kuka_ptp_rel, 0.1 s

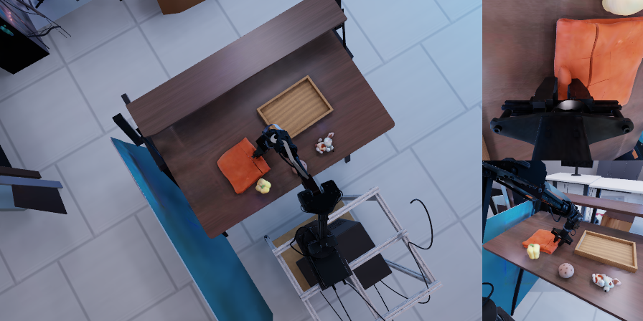R joints -5 29 5 29 64 -32, 359 40 11, -6 44 -90, -18 88 44, 10. Camera 239 168 1171, 11 -5 -99, -45 -90 0

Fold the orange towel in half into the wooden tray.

PTP_REL {A1 0.35, A2 -1.05, A3 0.00, A4 -0.18, A5 0.71, A6 0.72}
GRIP(0.0)
